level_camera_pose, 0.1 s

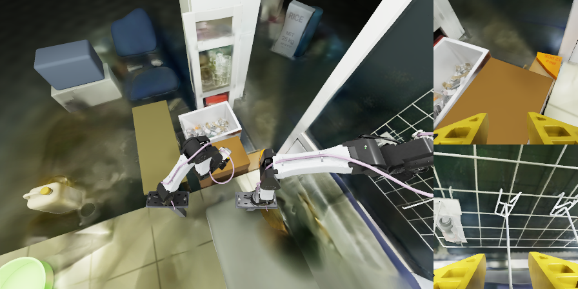R 574 489 217, 87 44 23, 33 -17 -93, 33. L 65 990 480, 52 49 70, 75 13 -65, 30. Camera 1264, 1 87 49, 100 -1 0
R644622304587544523533483407033 L516748370552549570575513435030

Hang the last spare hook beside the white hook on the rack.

done
